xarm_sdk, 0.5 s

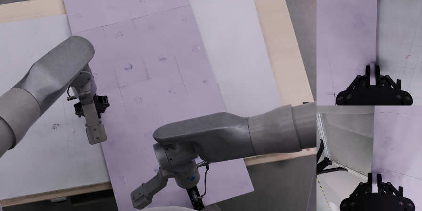R 177 -114 23, -40 -18 -90, 90 12 -42, 9. L 451 114 18, -18 -2 -98, -13 99 1, 9. Camera 119 -4 1126, 29 -5 -96, -16 -99 0
right.set_servo_cartesian([176.9, -114.5, 22.7, -155.1, 6.5, 100.5])
right.set_gripper_position(109)
left.set_servo_cartesian([451.5, 114.0, 18.5, 179.7, -10.6, -172.4])
left.set_gripper_position(113)

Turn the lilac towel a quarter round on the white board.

right.set_servo_cartesian([176.2, -94.9, 23.5, -154.1, 6.9, 97.1])
right.set_gripper_position(0)
left.set_servo_cartesian([464.3, 115.1, 18.4, 179.7, -10.5, -175.7])
left.set_gripper_position(0)
